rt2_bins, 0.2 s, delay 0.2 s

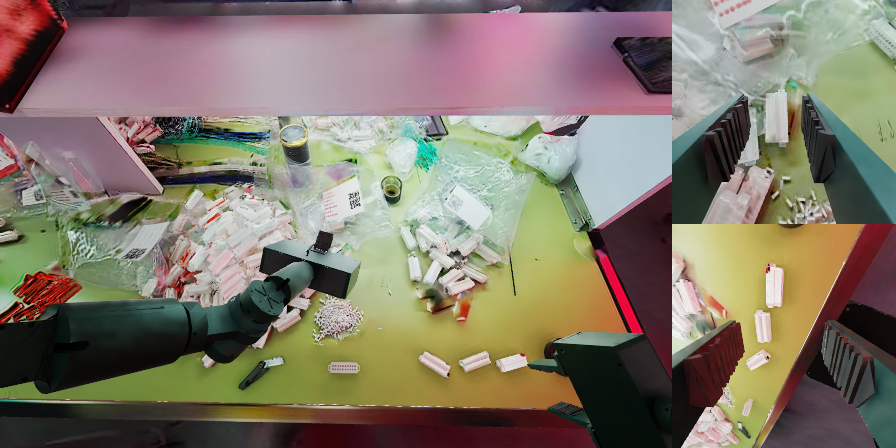R 353 -226 125, 20 11 -97, -92 -31 -23, 55. L 598 108 61, 57 -24 -78, -32 -95 5, 35. Camera 324 83 658, 50 2 -87, 2 -100 -2

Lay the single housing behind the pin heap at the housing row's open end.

0 128 128 128 128 128 128 79 130 126 126 128 126 128 145
